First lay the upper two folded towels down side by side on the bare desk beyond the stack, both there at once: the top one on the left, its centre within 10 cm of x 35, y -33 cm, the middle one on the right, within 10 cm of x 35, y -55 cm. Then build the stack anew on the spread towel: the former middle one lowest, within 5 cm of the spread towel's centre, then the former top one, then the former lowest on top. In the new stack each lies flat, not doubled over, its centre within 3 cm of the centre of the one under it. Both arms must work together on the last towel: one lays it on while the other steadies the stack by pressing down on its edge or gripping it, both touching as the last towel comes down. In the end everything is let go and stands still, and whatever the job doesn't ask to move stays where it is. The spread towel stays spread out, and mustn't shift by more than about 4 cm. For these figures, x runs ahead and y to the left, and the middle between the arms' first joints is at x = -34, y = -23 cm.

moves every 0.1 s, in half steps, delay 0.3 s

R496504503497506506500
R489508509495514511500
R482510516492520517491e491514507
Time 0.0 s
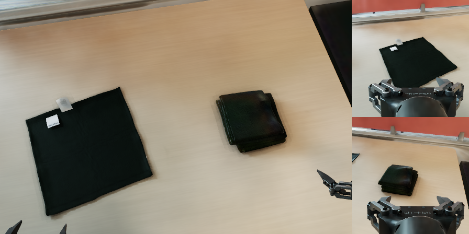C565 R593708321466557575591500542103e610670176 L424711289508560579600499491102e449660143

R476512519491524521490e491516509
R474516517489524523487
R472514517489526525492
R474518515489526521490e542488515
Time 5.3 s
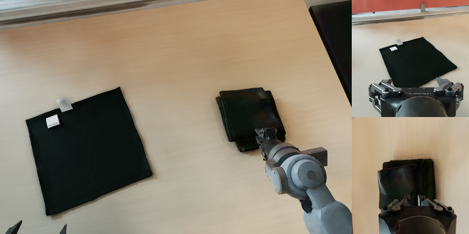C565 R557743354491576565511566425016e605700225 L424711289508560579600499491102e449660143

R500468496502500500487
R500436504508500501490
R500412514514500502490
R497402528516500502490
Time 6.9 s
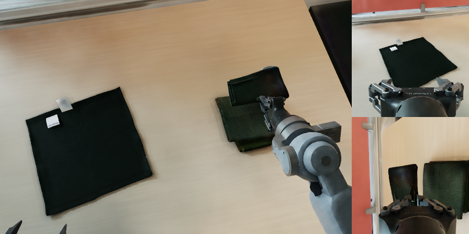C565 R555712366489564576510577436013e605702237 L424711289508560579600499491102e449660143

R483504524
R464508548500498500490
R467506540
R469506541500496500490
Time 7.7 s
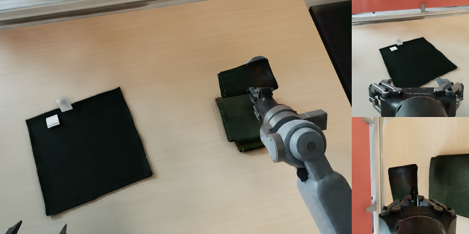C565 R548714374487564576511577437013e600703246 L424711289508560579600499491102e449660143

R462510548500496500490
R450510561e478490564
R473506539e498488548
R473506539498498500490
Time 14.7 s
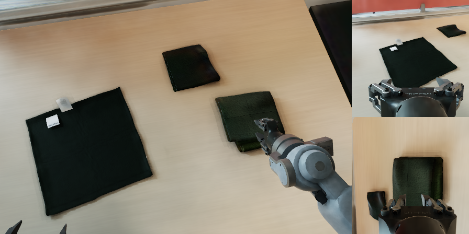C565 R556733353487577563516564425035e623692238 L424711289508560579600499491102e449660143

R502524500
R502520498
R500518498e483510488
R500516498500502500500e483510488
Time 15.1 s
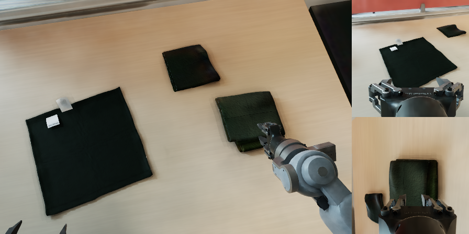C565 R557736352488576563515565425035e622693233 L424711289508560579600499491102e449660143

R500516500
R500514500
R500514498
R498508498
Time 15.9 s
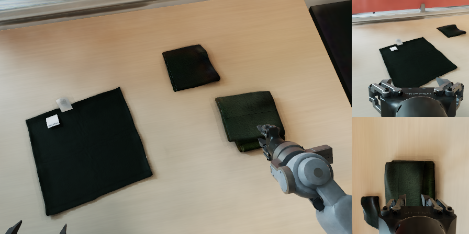C565 R558740353489576564514565425035e620694232 L424711289508560579600499491102e449660143

hold
hold
hold
hold
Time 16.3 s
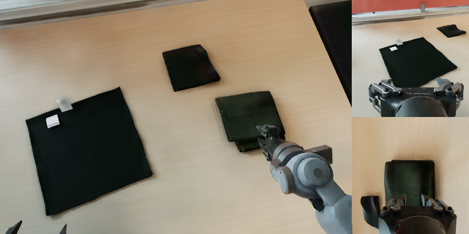C565 R558740353488576564514565425035e619694231 L424711289508560579600499491102e449660143

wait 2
R500512496
R499522494500502500500
R501526492
R500524496
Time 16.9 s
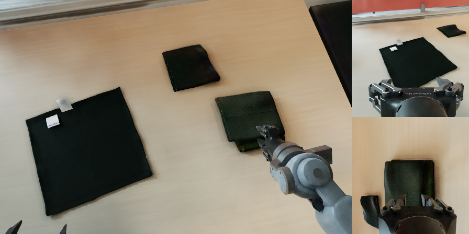C565 R558741352488576564514565425035e619694231 L424711289508560579600499491102e449660143

R500520504498502500486
R497522508498500500486
R499518508498500500468
R502516504498500500475
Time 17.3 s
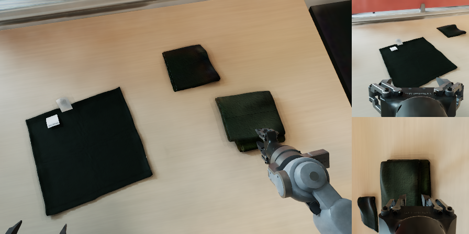C565 R557744352489576564514565425034e618695230 L424711289508560579600499491102e449660143

R502512500498500500484
R500508498498500500486
R500488498500502500487
R500466500504502500487
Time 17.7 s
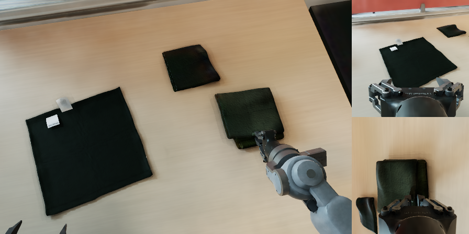C565 R557746354489576564514565425014e617696231 L424711289508560579600499491102e449660143

R499434508510500503490
R500410514514500504490
R498400530516500502490e491506509
R493398541516500502490e481512522
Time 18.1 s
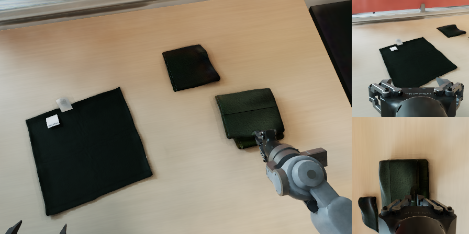C565 R557743353489575565513566426013e617696231 L424711289508560579600499491102e449660143

R487400555516500504490
R488404563516500504490
R493440541512500503490
R498472518
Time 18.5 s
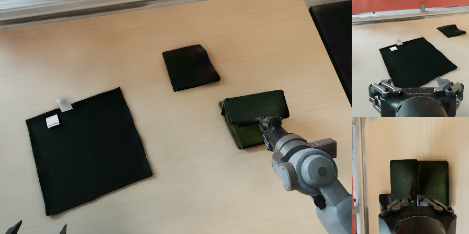C565 R556725359488569571512573432013e617696233 L424711289508560579600499491102e449660143

R500494502
R500496502
R500496502
R500496502
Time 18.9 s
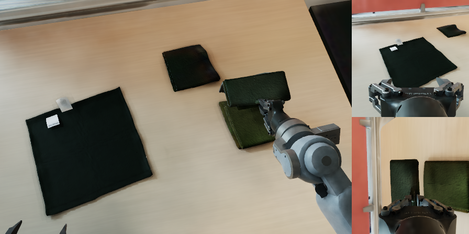C565 R555716365487564575511577437013e615697238 L424711289508560579600499491102e449660143

hold
hold
hold
hold
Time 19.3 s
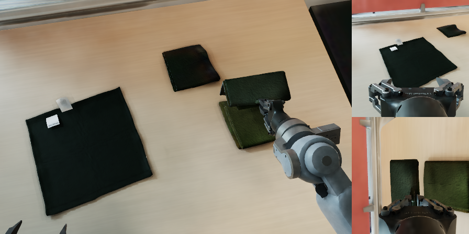C565 R555716365486564575511577437013e615697239 L424711289508560579600499491102e449660143

R505504529
R507508559
R510508552
R510510552498500498490
R509514561
R513514576500498500490
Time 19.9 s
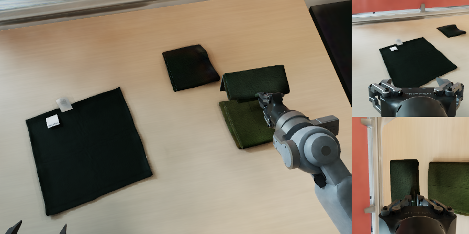C565 R555716372486564576511577437013e614697243 L424711289508560579600499491102e449660143

R509510545
R513512546e479504528
R509512559e473504541
R513514576
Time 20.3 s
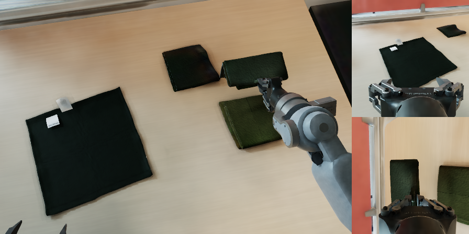C565 R557718383485564575512577437013e611698252 L424711289508560579600499491102e449660143

R510510548
R509512545498500500490
R507514557
R513514574500498498490
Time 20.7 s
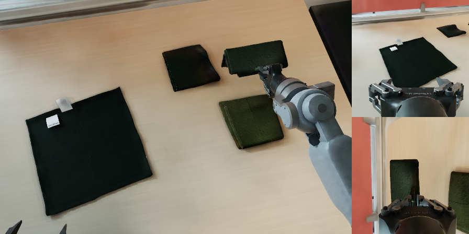C565 R559719395485564576512577438013e608698259 L424711289508560579600499491102e449660143

R509512545
R509514545e478494534
R505514559e472492545
R511514574
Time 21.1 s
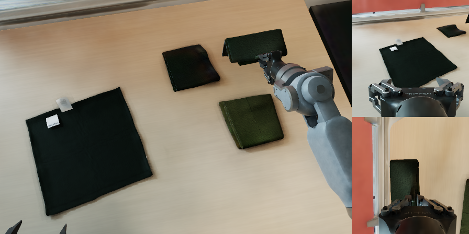C565 R560721406484564576514577438012e605696268 L424711289508560579600499491102e449660143

R511510546
R509514543498498500490
R507516559
R513516572
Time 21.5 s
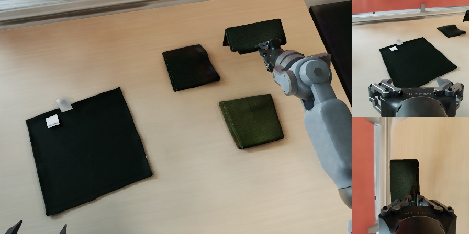C565 R561723417484564576514577438012e601694276 L424711289508560579600499491102e449660143

R512534552
R512554532
R515564490496500500490
R515556459494500499490
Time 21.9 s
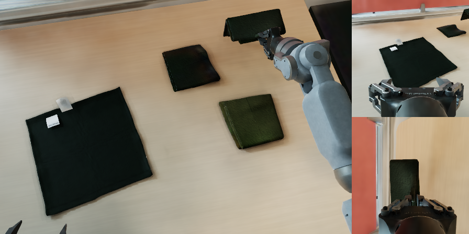C565 R563725428483563576514578438012e598690283 L424711289508560579600499491102e449660143

R517542440494500497490
R520530434494500497490
R518528434492500499490
R520536436488500497490e509518457
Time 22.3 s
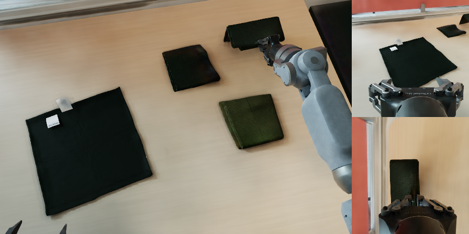C565 R565735426483565574515576437012e599691282 L424711289508560579600499491102e449660143

R516540452486500496490e499512474
R509540463484500496490
R505540474486500496490
R505540478486500496490
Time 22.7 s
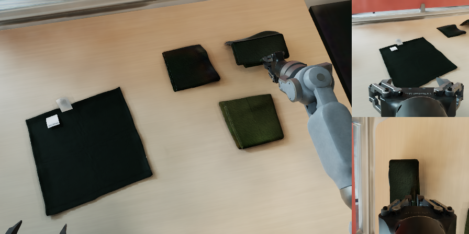C565 R568741414484570570516572432012e602694274 L424711289508560579600499491102e449660143

R504528486490500499490
R500510496
R500498498500500500514
R502492498500502500512
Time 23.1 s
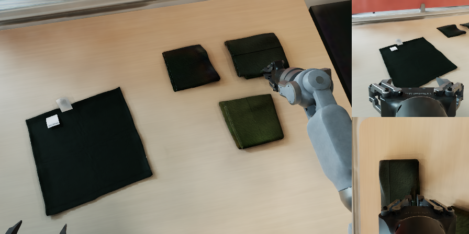C565 R569748409485576563518565426012e602695273 L424711289508560579600499491102e449660143

R502486496500502500522
R505486493498500498515
R502476500498500498510
R503466510
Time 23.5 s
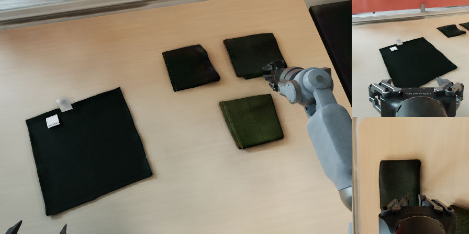C565 R569747409485576563517565426023e602695273 L424711289508560579600499491102e449660143

R501472512
R501488506
R504504498
R504504498
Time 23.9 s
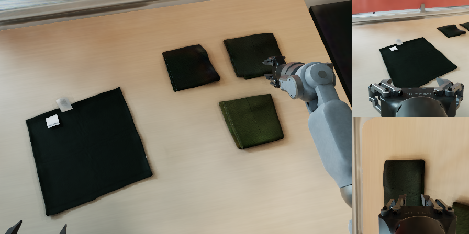C565 R569742409485577563518564425035e602694274 L424711289508560579600499491102e449660143

R504504498
R504504498
R504504498
hold
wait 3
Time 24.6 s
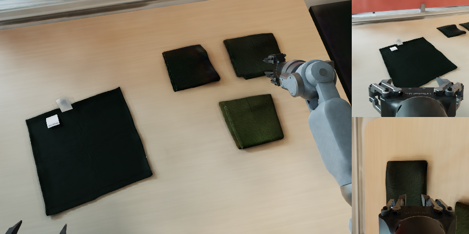C565 R569741410486577563518564425035e602694275 L424711289508560579600499491102e449660143

R500512496500502500500
R499522492500506500500
R497532492
R493532495
R498526498
R496524498
R494522501500498500486
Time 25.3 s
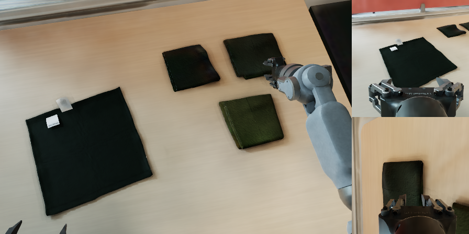C565 R570745409488577563516564425035e601695274 L424711289508560579600499491102e449660143

R493522507500498500486
R493520505500500502468
R494516501498500502475
R496510498498500500483
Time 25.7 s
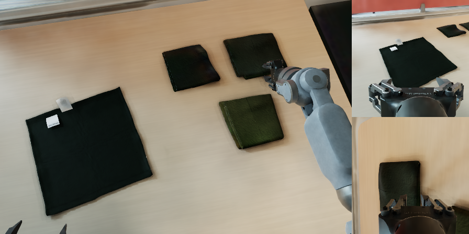C565 R570748410488576564516565425028e600695274 L424711289508560579600499491102e449660143

R496508498498498500486
R496488498502498500486
R496468500504500500486
R495434505510500503490
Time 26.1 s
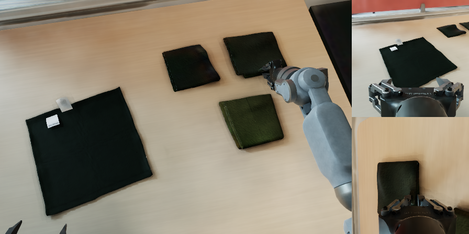C565 R569749411487576564515565426015e600695275 L424711289508560579600499491102e449660143

R496410514514500504490
R495400528516500504490
R489400539516500504490
R488402553516500504490
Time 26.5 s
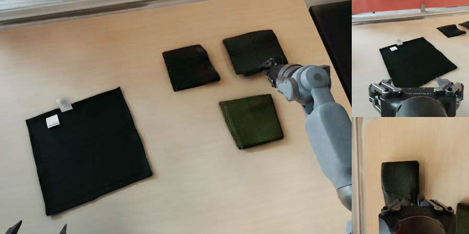C565 R568741412487574566515568428015e601695274 L424711289508560579600499491102e449660143

R489406559516500504490e477486540
R491444539510500501490e479494526
R492478513
R496500502
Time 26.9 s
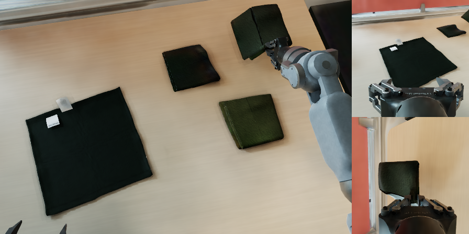C565 R567723419485567573514575435015e601693278 L424711289508560579600499491102e449660143

hold
hold
R496496500
R498496500
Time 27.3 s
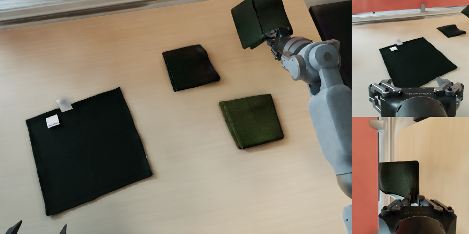C565 R567719423485564575513576437015e598692280 L424711289508560579600499491102e449660143

hold
hold
hold
R471500486500494500490
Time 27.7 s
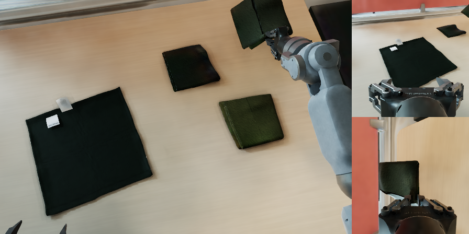C565 R566719423485564575513577437015e598692280 L424711289508560579600499491102e449660143

R445498473500488500490
R449500474500490500490
R451500474500492500490
R443500469498490500490
R430500463498486500490
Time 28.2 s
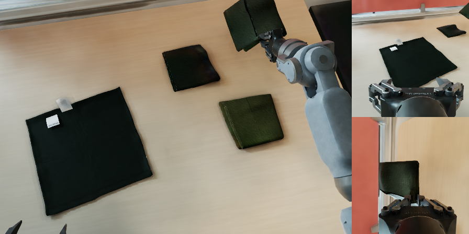C565 R560718420482564575516577438015e598693279 L424711289508560579600499491102e449660143

R453500476500490500490
R453502476500492500490
R443502469500490500490
R428500463500486502490
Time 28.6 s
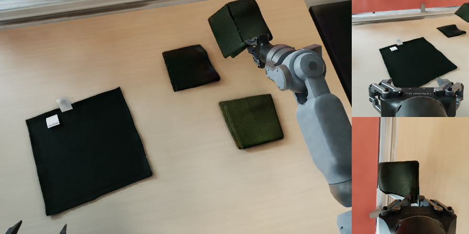C565 R549718414477564573521577439015e596695277 L424711289508560579600499491102e449660143

R455500474500490500490e506500497
R457500475500492500490e508498499
R449500472500490500490
R432498466500486500490
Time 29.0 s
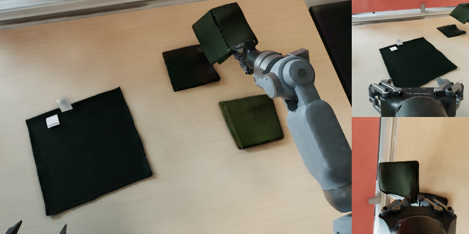C565 R538717409471564571524577441015e594696275 L424711289508560579600499491102e449660143

R453500474498490500490
R453500474500492500490
R445500471500490500490
R428500463500486500490e500498504
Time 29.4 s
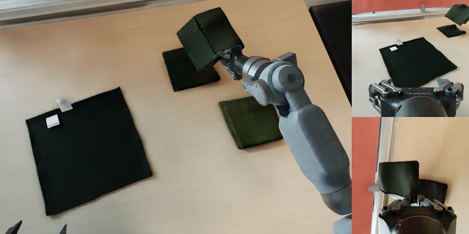C565 R528717404466564569529577443015e594696275 L424711289508560579600499491102e449660143

R455500474500490500490e509494509
R458496479500492498490
R449496476500490498490
R430494465500486500490
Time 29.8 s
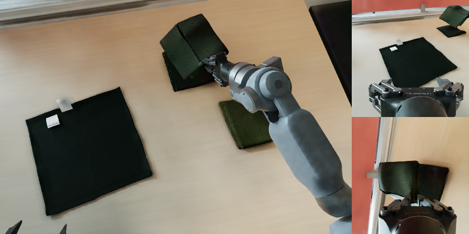C565 R516717397460564566533577445015e593697275 L424711289508560579600499491102e449660143

R454496476500492500490
R454496478500492500490e503494512
R443498473500490500490e502492516
R433498468502486500490
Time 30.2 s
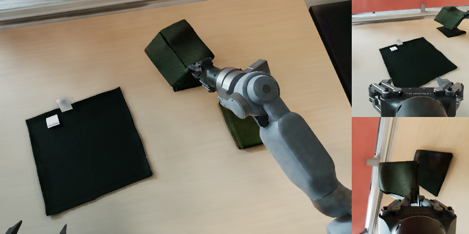C565 R506717392456565563537576447015e591696276 L424711289508560579600499491102e449660143

R456498479500492500490
R454498476500492500490
R445498473500490500490e494492515
R430500465500486500490e494490519
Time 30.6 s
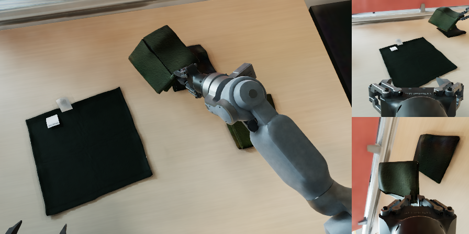C565 R497717387452564560540576450015e591696278 L424711289508560579600499491102e449660143

R458500481500490500490
R458504481500494500490
R447506473500496500490
R428506463500494500490e478494515
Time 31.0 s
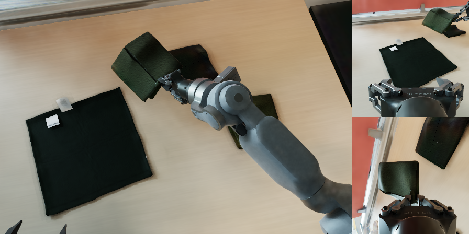C565 R486716382448564556544577453015e588695280 L424711289508560579600499491102e449660143

R454504476e497488522
R458506481500496498490
R450510478500496498490
R432512466500494500490
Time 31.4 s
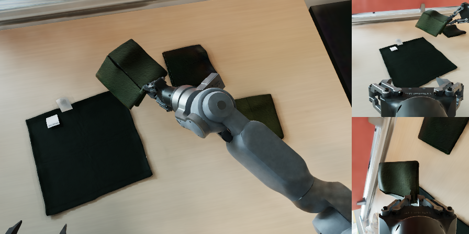C565 R475717376446564554545577454015e584695281 L424711289508560579600499491102e449660143

R454506476e490490517
R456508479e491486523
R452510478502496498490
R434514466500494498490
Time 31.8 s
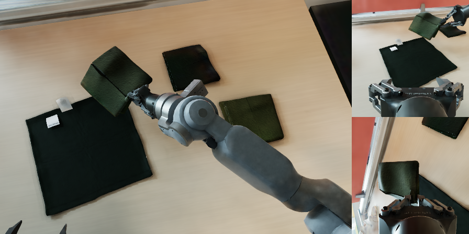C565 R464719371444564552547577456015e580694283 L424711289508560579600499491102e449660143

R456510479
R456508479500496500490e483486520
R449512476e481484524
R437514468500494498490
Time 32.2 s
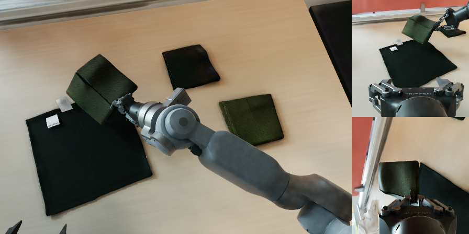C565 R454720366443564551548577457015e576693286 L424711289508560579600499491102e449660143

R456510477
R458510481
R449512476500498500490e470484517
R432514464500494500490e465478524
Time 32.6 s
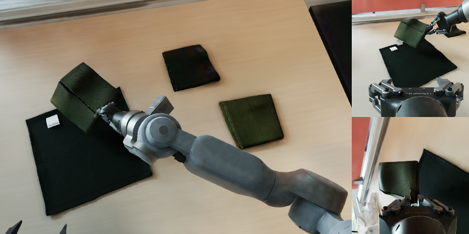C565 R443722360441564549549577459015e570690289 L424711289508560579600499491102e449660143

R462510483
R472524481
R471542474500498500490
R494554467
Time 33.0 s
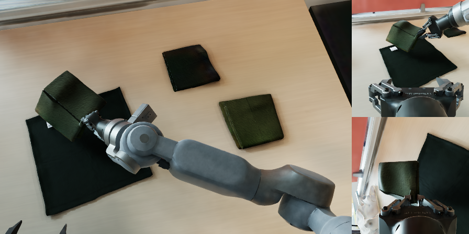C565 R434724355440564548550577460015e565688291 L424711289508560579600499491102e449660143

R529556473501498494490e530502504
R552546466497502494490e549510496
R557532459
R554528454495498493490
